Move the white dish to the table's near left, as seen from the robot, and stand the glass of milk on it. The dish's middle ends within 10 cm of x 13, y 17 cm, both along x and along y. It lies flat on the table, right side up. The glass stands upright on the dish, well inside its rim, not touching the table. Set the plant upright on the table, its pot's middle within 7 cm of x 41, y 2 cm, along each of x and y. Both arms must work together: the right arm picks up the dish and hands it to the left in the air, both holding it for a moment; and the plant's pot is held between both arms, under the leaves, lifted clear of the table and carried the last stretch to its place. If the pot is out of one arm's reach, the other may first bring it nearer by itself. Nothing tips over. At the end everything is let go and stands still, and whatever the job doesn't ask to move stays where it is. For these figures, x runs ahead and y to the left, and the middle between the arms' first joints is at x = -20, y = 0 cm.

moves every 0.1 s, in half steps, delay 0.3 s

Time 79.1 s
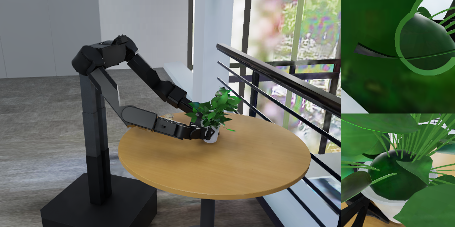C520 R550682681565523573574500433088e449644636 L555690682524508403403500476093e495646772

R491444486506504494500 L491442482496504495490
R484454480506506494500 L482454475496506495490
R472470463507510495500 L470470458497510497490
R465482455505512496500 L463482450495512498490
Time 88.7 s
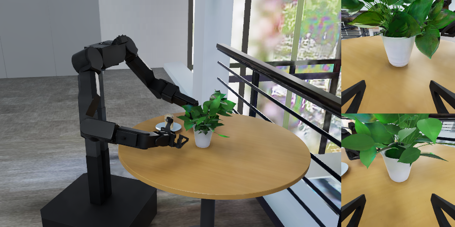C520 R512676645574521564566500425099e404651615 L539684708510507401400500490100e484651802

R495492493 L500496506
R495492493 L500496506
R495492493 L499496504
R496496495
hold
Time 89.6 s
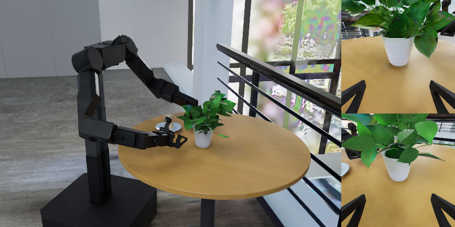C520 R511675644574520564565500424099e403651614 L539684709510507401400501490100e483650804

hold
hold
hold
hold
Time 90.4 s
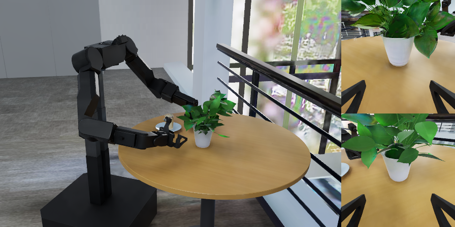C520 R511675644574520564565500424099e402651614 L539684709510507401400501490100e483650804

hold
hold
hold
hold
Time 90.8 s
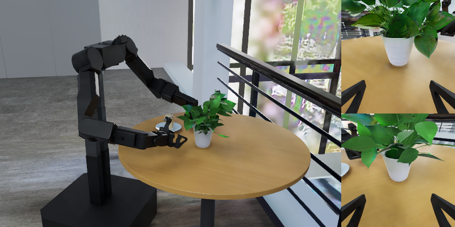C520 R511675644574520564565500424099e402651614 L539684709510507401400501490100e483650804

done
